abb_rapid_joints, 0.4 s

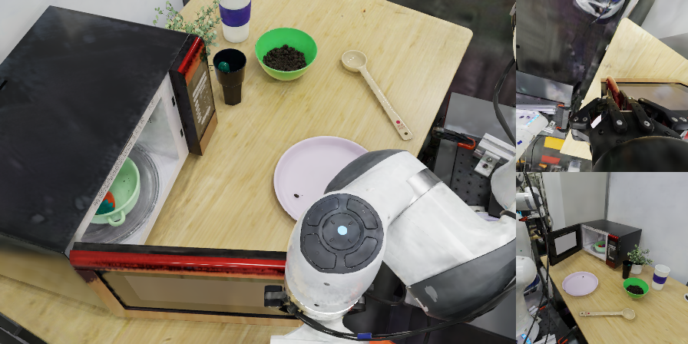R joints 57 13 -1 -108 -6 117 130, 346 479 245, 3 -10 -99, 95 30 0, 23. Camera 339 714 972, 19 -50 -84, -94 -35 0
MoveAbsJ [56.7,12.5,-0.6,-108.4,-6.5,117.0,130.2], vmax, fine, tool0;
g_MoveTo 23.4;

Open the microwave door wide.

MoveAbsJ [56.9,12.4,-1.0,-108.8,-6.6,117.3,130.0], vmax, fine, tool0;
g_MoveTo 5.1;
